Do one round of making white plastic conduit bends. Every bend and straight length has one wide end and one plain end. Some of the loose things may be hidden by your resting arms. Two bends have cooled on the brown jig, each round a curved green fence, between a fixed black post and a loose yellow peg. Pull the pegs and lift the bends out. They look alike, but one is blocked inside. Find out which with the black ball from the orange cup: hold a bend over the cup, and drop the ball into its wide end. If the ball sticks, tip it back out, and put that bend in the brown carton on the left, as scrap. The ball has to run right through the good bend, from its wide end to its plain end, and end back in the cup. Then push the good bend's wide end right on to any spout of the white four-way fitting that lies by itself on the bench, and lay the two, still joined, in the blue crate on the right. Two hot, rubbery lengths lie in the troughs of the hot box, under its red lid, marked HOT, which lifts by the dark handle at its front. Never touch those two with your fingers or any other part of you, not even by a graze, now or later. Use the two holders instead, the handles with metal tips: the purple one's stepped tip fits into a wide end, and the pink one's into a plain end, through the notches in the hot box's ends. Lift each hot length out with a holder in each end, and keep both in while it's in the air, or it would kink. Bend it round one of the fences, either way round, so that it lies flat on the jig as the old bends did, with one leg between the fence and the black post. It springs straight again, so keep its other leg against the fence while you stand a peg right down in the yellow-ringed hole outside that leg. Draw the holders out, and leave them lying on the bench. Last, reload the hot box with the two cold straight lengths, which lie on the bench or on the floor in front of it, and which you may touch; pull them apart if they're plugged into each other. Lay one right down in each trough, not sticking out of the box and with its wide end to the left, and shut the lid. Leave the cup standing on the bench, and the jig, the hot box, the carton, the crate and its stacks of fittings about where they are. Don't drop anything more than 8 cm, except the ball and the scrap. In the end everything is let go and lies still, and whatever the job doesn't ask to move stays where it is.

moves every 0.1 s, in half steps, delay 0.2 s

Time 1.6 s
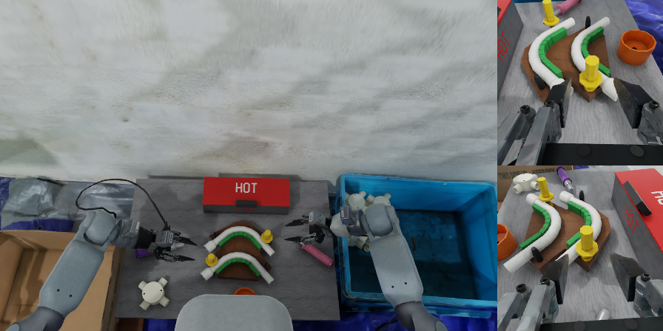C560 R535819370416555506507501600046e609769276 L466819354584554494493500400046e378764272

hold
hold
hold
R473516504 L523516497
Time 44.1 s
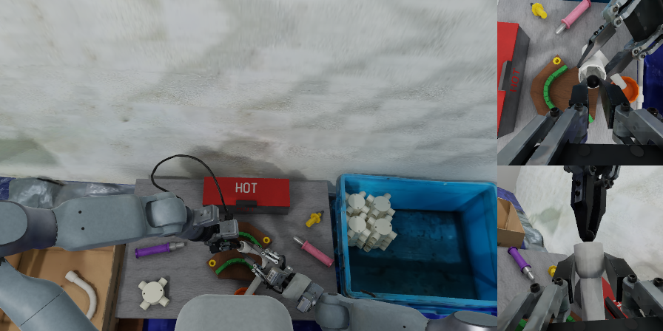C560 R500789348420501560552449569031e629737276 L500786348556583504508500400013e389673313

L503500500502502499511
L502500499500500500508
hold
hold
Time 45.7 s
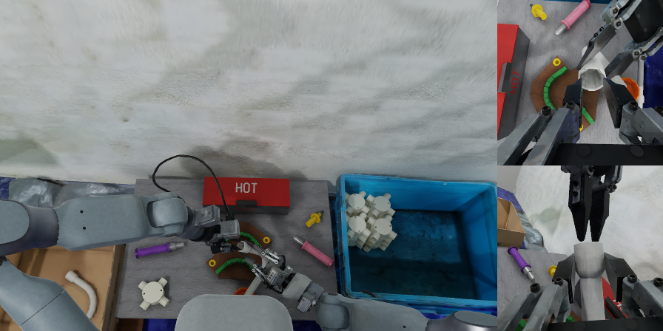C560 R500789348420501560552449569031e629737276 L500786348556583504507500400023e389673314

hold
hold
hold
hold
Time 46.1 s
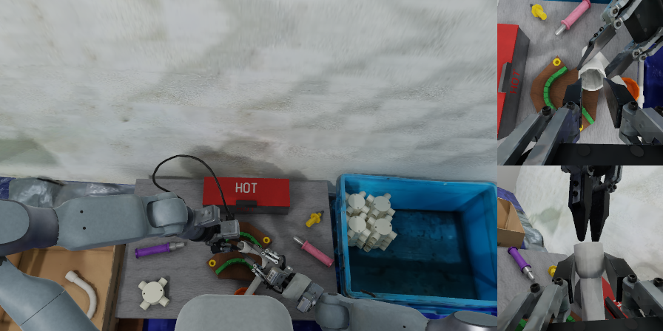C560 R500789348420501560552449569031e629737276 L500786348556583504507500400023e389673314

hold
hold
hold
hold
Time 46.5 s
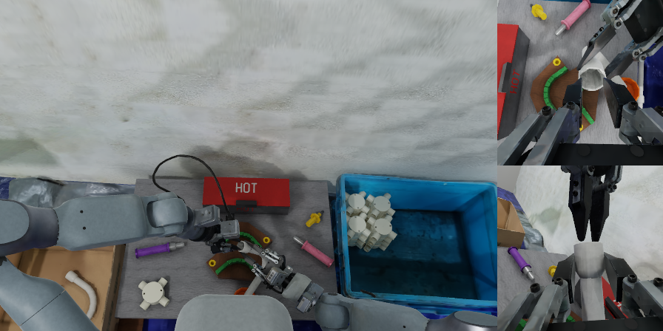C560 R500789348420501560552449569031e629737276 L500786348556583504507500400023e389673314

hold
hold
hold
hold
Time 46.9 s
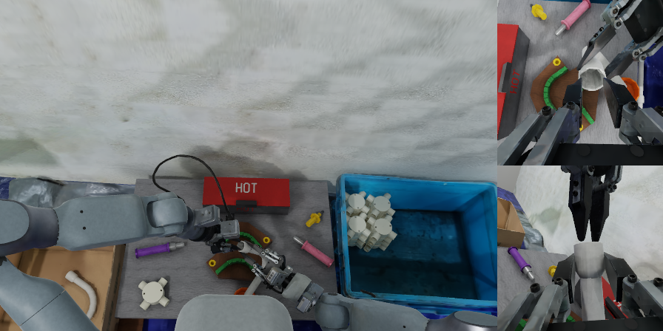C560 R500789348420501560552449569031e629737276 L500786348556583504507500400023e389673314

hold
hold
hold
hold
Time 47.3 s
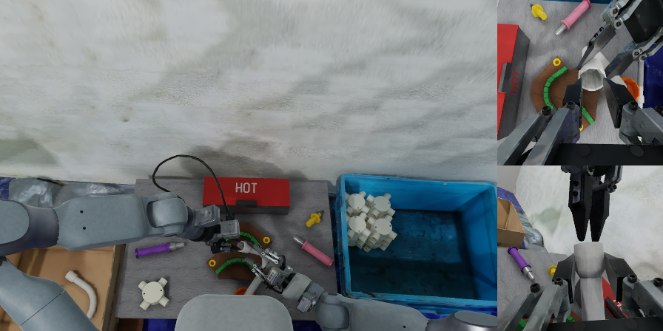C560 R500789348420501560552449569031e629737276 L500786348556583504507500400023e389673314

hold
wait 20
R500498500 L480476501
R500494500 L460450499
R502472499 L432488512497496487523
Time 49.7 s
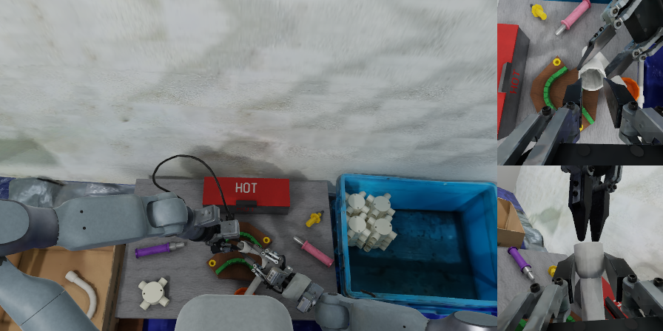C560 R500789348420501560552449569031e629737275 L500785348556583504507500400023e388673312

R504450502 L413538517494494477523
R536460519490502485490 L399580515490492482515
R568482533479504471490 L404588511493494485500e444582463
R574520546472506466490 L406592505494492489500e451578462
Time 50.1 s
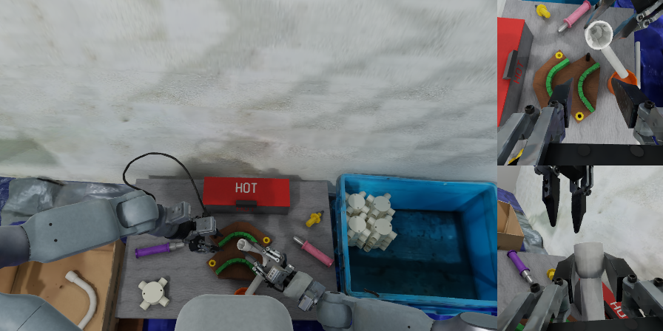C560 R501784349420505560550450570031e631733273 L486786350564577503508497400043e376678302

R555552545469506466490 L406596499496490493500
R514562501467498472490 L410592488500490497500
R482556458464494481490 L407594478498486501500
R465534444470492491490 L411588464500480503500
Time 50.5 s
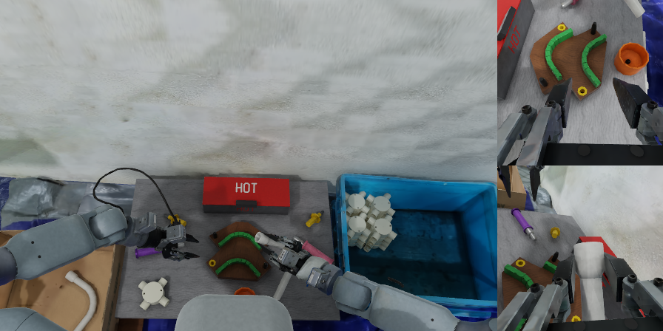C560 R513793355427537558541456580031e635722268 L467804350569572505512495401044e367692294

R465512451482492497490 L409586455499474506500e459552412
R483504475492496499490 L416572435497464505500e456560370
R492500491e499508496 L419562426497456505500
Re501508494 L428546414498450507500
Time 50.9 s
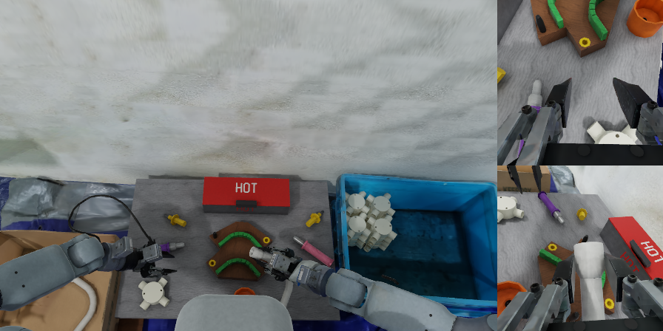C560 R509799346428552546535469589031e634723270 L448822343565575516528497404044e361702277

L430534410496444508500
L442518410497438505500
L441510412498436507500e565504313
L455506423498450507500e554478376
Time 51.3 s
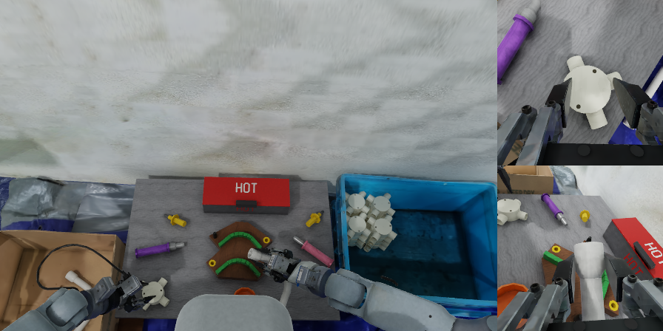C560 R508799346428552546535470589031e634724269 L430832326549579536562498422044e360717235

L469504437497464505500
L486500470498482501500
L497500487
hold
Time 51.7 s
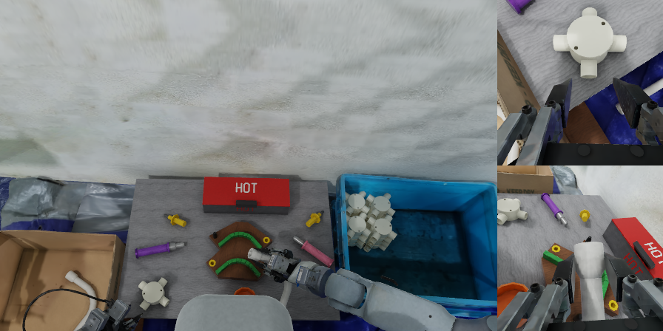C560 R508799346428552546534470589031e634724269 L421833313531582549584500446044e370717210

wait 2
L506524513500502500500
L514546530500504500500
L513554535501506502500
L512552531
